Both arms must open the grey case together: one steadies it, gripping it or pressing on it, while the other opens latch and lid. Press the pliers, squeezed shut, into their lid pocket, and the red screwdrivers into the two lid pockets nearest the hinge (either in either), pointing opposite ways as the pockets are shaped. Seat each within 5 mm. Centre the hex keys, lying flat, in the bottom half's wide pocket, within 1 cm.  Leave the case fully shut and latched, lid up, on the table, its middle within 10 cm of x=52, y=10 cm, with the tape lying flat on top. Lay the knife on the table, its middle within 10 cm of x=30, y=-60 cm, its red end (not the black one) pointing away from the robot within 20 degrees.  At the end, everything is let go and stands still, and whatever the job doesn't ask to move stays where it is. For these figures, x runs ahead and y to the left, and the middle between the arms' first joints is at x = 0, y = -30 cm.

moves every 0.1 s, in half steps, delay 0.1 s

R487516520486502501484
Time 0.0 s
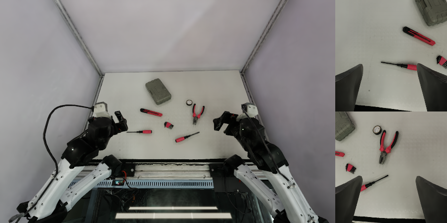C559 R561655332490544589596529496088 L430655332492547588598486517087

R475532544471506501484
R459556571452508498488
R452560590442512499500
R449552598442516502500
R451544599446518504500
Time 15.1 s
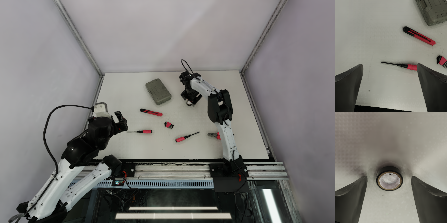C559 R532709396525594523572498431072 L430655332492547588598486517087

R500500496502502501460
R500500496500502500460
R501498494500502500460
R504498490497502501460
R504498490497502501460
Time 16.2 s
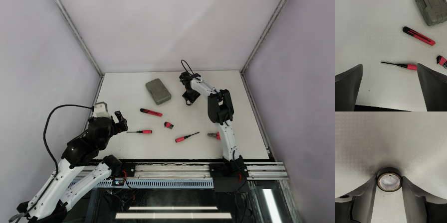C559 R532709395525594523572498430041 L430655332492547588598486517087

R503436441505502503490
R500436427510502506490
R494438433515500507490
R495448429516502508490
R494456426516502508490
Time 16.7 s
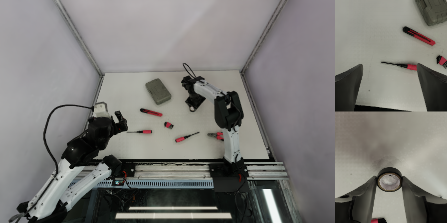C559 R536702377527595517571492430041 L430655332492547588598486517087

R496458415515504507490
R497456406515504507490
R502452391515504507490
R505452374513506506490
R508452362515506507490
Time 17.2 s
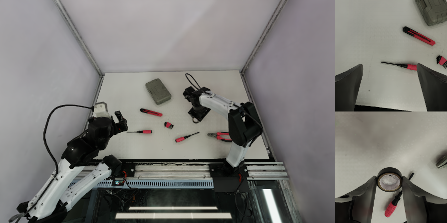C559 R539696353527595518572493431041 L430655332492547588598486517087

R508452354513506506490
R506492377511506505490
R500528404511506505490
R499566452508506502490
R492580490508506502490
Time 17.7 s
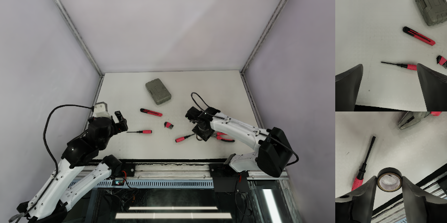C559 R542694324524594522573497432041 L430655332492547588598486517087

R480568521510506506490
R477560530512504507490
R478546529510502506490
R483536524509502505490
R481518523509500505490
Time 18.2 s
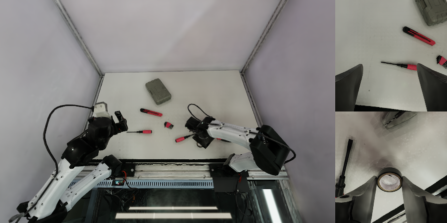C559 R543707321526594521572495431041 L430655332492547588598486517087

R482510522507500504490
R485502521507500504490
R486502519505502503490
R487502518
R488502516
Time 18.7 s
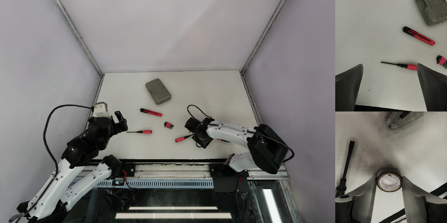C559 R542709322525594522572497431041 L430655332492547588598486517087

R490500517
R491496515505500503490
R491496515505500503490
R492496514
R494496510
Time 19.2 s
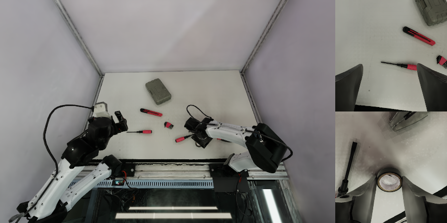C559 R541709323525594523572498431041 L430655332492547588598486517087

R496496507
R498496503
hold
hold
R502498497
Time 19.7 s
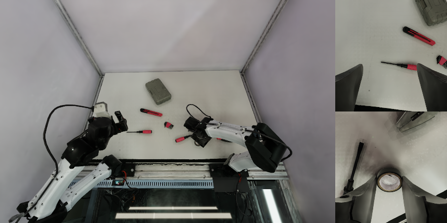C559 R540709324524594524572500431041 L430655332492547588598486517087

R502498497
R506498494498500496522 L517504534493524515500
R511498490496500495522 L534510568486548527500
R516466486495500492522 L544524616475572541500
R520434482494498491500 L552530647471590548500
R515388495500486488500 L564524666474608543500
R513358506507474485500 L566508675482616536500
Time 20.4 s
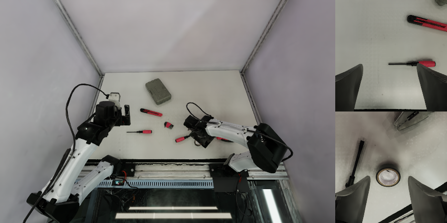C559 R540704324525594523572498431062 L432665347500566575600507494087

R511374516514446473500 L565500681493620524500
R512404519518424459500 L563498680499622516500
R512438519520408449500 L562500682507622504500
R508448526523404448500 L561508676508620498500
R501444536526402450500 L555510658512610488500
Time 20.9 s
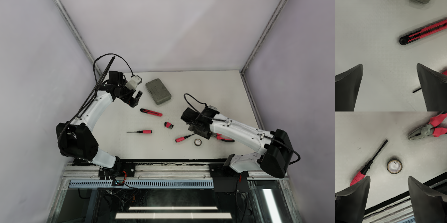C559 R539684330526587542590495456062 L442674382531579552574515434087

R494438543530400455500 L551510642516602482500
R485434547533400457500 L548508617519588477500
R483436546534400460500 L544502600520578472500
R487452537529416464500 L541500586521566470500
R490470527523432467500 L538498580522558469500
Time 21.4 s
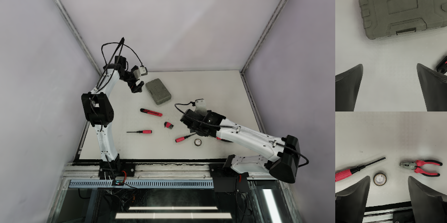C559 R538673336514573567597475508062 L448681413558573535533519407087

R491486515514458478500 L535510561520546472500
R490498508508474486500 L531520549516536474500
R492506502504486493500 L527528517507524481500
R493508500504490498500 L523526500501516484500
R494508499503492499500 L517510484497510486500
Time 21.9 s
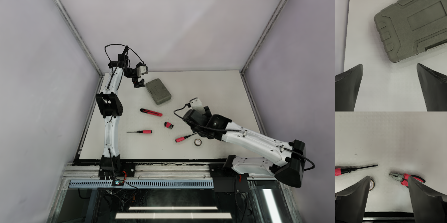C559 R538669338507568573590464525062 L453691427571564527514525404087

R492508498504494500500 L513486494503506488500
R492506498504494500500 L512478496505506489500
R492504498 L510474495505506489500
R494500501 L510466495505506489500
R497500501 L510466495505506489500
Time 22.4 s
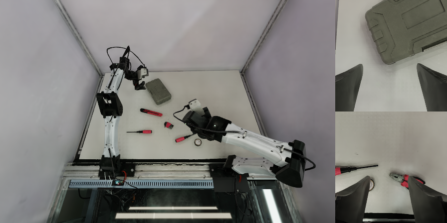C559 R537670338505567574589463527062 L453693427572564526514524404087

L509468494504504490500
L506472494504502493500
L502474497
L498476499
L497478505
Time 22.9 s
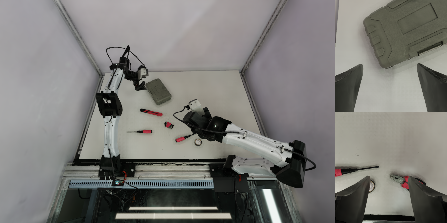C559 R537670338504566575589463527062 L455691426575561525512524404087

L495488504
L495498504
L496504502
L497506501
L497506501
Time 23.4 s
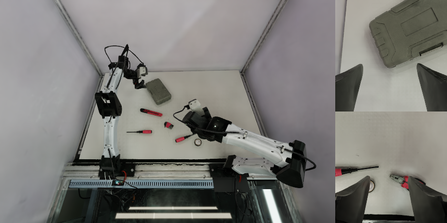C559 R537670338504566575589463527062 L455688426576560527513526404087

L497506501
L497506501
L498506499
L498506499
L498506499
L498506499
L498506499
L498506499
L500506500
L498506499
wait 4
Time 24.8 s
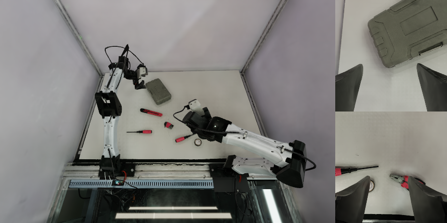C559 R537670338505566575589463527062 L455689426576560526513526404087

hold
L494510506503500499500
L492524509504500500500
L492546509
L493558507
L505552503506498499500
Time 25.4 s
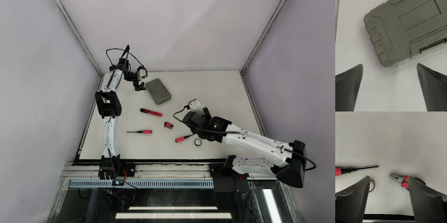C559 R537670338505566575589463527062 L454697426575561525514523404087

L517542503507500500500
L534512502510500499500
L549486504513502498500
L564476495510504499500
L583478483506510499500
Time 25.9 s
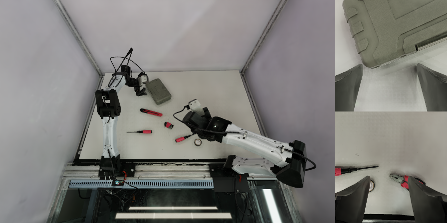C559 R537670338505566575589463527062 L455705424575561526515523404087

L599482472501512498500
L609486461499514497500
L617488452497516498500
L619488449495516497500
L620490447495516497500
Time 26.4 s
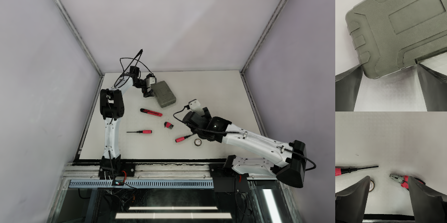C559 R537670338505566575589463527062 L470704419576561522508524403088

L617492443494514499500
L614492441494514499500
L612492440494514499500
L613488438494514499500
L612488437494514499500
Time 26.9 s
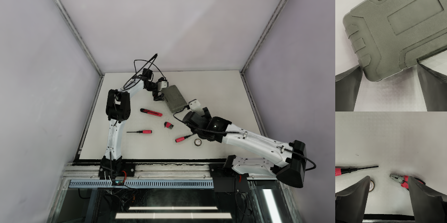C559 R537670338505566575589463527062 L489704409578562512499521402088

L611488434494514499500
L609490433495516497500
L606490431495516497500
L605490429494516499500
L591492436494514499500
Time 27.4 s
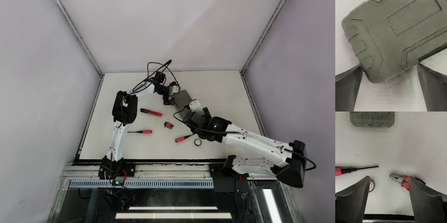C559 R537670338505566575589463527062 L509704397578562503489518402088

L577492444494512499500
L552492462497508498500
L531492479
L519492488
L515492491
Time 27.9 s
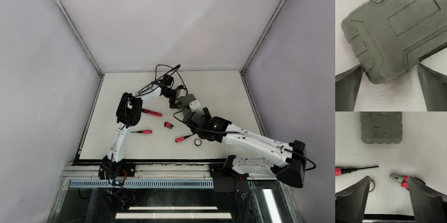C559 R537670338505566575589463527062 L517704391578562498485516402088

L515492491
L515492491
L515492491
L514494492
L513494494
L508494495
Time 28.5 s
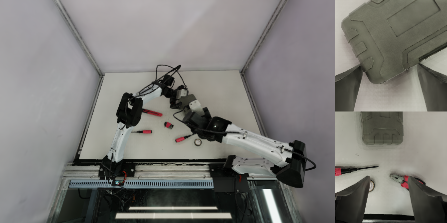C559 R537670338505566575589463527062 L518704390578562498485516402088

L504494498
L500494500
L500496500
L500496500
L500496500
L500496500
L500496500
L500496500
L500496500
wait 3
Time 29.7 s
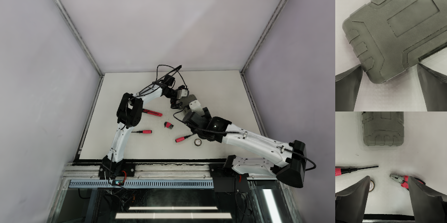C559 R537670338505566575589463527062 L519703390579562498484516403088

hold
hold
R499500502500500500463 L485498502497500501500
R499500502500500500463 L471496505494500501500
R499500502500500500473 L468466506492498502500
L471434505490496501500
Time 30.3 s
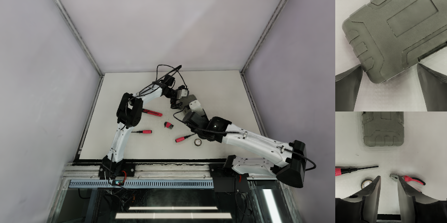C559 R537670338505566575589463527027 L519703389579562496484515402088

R496498502 L478418512473476498500
R492496505501498503500 L487412518458456495500
R469502539504494505500 L490440517439440493500
R447508575509490508500 L491470515427430493500
R422524619511486509500 L489494514418426492500
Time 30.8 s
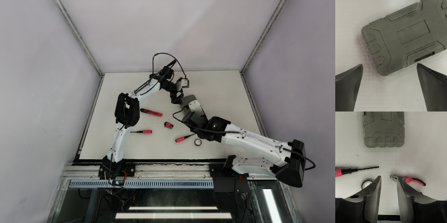C559 R535672341504566575588462528026 L518688390581558499504493400088

R409530651513486510500 L491500523418422492500
R400532662514484511500 L491502525418420492500
R393524666517482515500 L493506526418420492500
R402516639519482519500 L490512527419420495500
R419518612519486519500 L489518529420420496500
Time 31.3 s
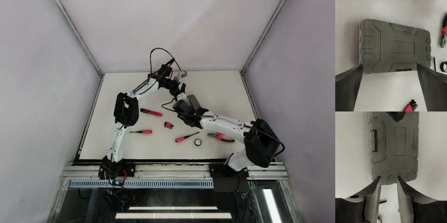C559 R523687365504566575586460531026 L520685391583555505539447425088

R448516569515490514500 L487520529437432499500
R464512543512492512500 L482522529452444501500
R477496530510494511500 L481518531472460504500
R484488523508496510500 L481512531488472504500
R491490515505496508500 L481510531497480505500
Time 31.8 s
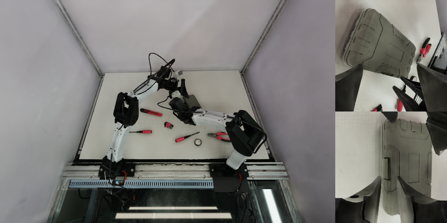C559 R517691372499562578587462531026 L520687391582556509554428457088

R494494513502496504500 L481512531501486506500
R495496511 L480512528504488505500
R495496511 L479512530506488506500
R496496510 L482512526506490506500
R498498508 L487510518504494505500
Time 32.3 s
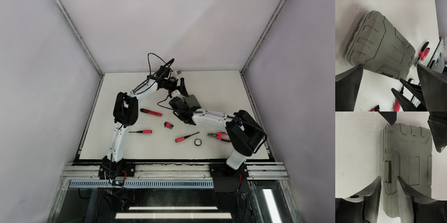C559 R517691373497561579587463532026 L518687394581557513557428460088

R498498503 L494510506
L501508498
L502506497
L503504495
L503502495
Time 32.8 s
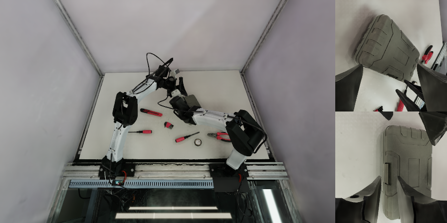C559 R517691373496561579587463533026 L517688395580558515559430461088

L503502495
L503502495
L503502495
L502502497
L502502497
L502502497
L502502497
L502502497
hold
R499506502 L501502498498500499460
R495512504502502501500 L501502498498500499460
R493520503 L501502498498500499460
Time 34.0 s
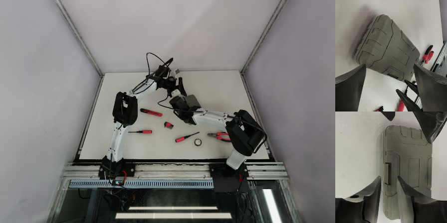C559 R517691373496562579587463533026 L517688395580558515559430460064

R491526504 L501502498498500499460
R492524502502504501500 L507512504501502498462
R494522499 L512524507501502498477
R497516498 L514542511
R497506498 L517562515
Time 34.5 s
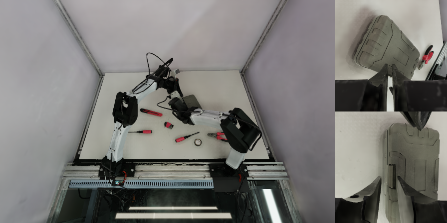C559 R516696374497563578587463533026 L517687395580558516559430459005

L509582512
L501596506
R499506497 L496588500
R500512496 L496576500
R500520496 L499554502500502500500
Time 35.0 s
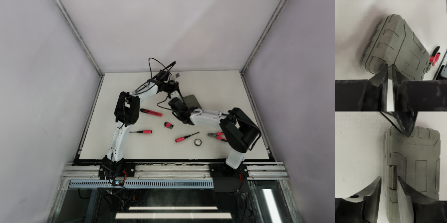C559 R516696374497562579587463532026 L518696396581556515557429458005

R501526494 L496554500495500504500
R501524494 L492554498493500507500
R504524490 L492556498492498509500
R506524490 L493556496492500509500
R507522488 L493554496492498509500
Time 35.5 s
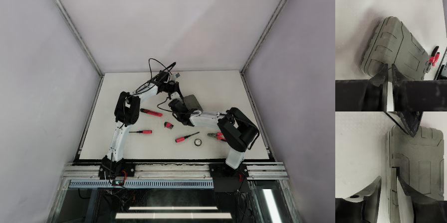C559 R515698375496560580588464531026 L519696396582554515555429457005

R510522487496502495500 L492554498492498509500
R510520487496502495500 L492554498492498509500
R510520487496502495500 L490550496491498511500
R510520487494502494500 L488550497491496511500
R510520487493500496500 L488550497493496512500
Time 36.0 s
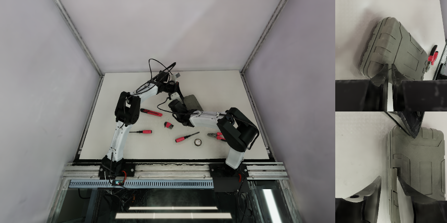C559 R515698375496559581588464530026 L519696396584552514552427455004

R510520487493500496500 L486550496492494514500
R510520487493500496500 L489552495492494514500
R508520486493500496500 L489550495492494514500
R507520485491498495500 L486550496492494514500
R507520485491498495500 L485550498492494514500
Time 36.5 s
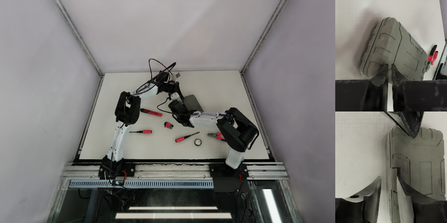C559 R515698375497558581589464529026 L519696396584552514552427455004

R508528484491498495500 L485552498492494514500
R507536481493500496500 L486552496492494514500
R502542478492500498500 L488550497492494514500
R497546475490500496500 L486550496492494514500
R489546472487498494500 L486550496492494514500
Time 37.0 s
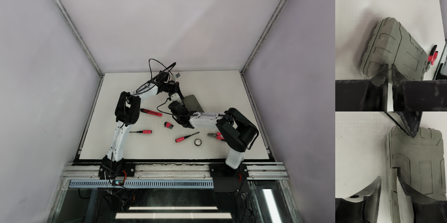C559 R515698375498556583589464527026 L519696396584552514552427455004

R485546472484498495500 L486550496492494514500
R476544471482496496500 L486552496492494514500
R468544468480494497500 L486552496492494514500
R461544464478490498500 L485550498492494514500
R453546462478488501500 L486552496492494514500
